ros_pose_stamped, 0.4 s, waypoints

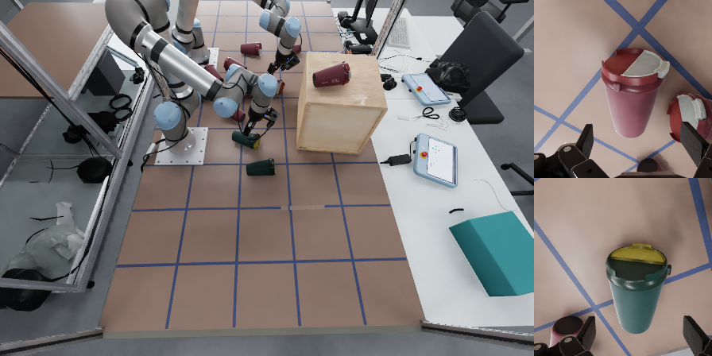R 365 -364 128, -28 12 -95, -41 -91 1, 89. L 513 62 129, -20 23 -95, -75 -66 0, 88. Camera 422 -1121 993, 2 48 -87, 100 -2 1
right_pose: {position: {x: 0.3648, y: -0.3638, z: 0.1285}, orientation: {x: -0.966, y: 0.208, z: 0.151, w: 0.029}}
right_gripper: {position: 0.0886}
left_pose: {position: {x: 0.5132, y: 0.0616, z: 0.1289}, orientation: {x: -0.900, y: 0.408, z: 0.139, w: 0.064}}
left_gripper: {position: 0.0882}

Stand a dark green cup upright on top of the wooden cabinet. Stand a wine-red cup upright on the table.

right_pose: {position: {x: 0.3580, y: -0.3650, z: 0.1123}, orientation: {x: -0.964, y: 0.214, z: 0.155, w: 0.032}}
left_pose: {position: {x: 0.5135, y: 0.0566, z: 0.1122}, orientation: {x: -0.894, y: 0.420, z: 0.143, w: 0.066}}
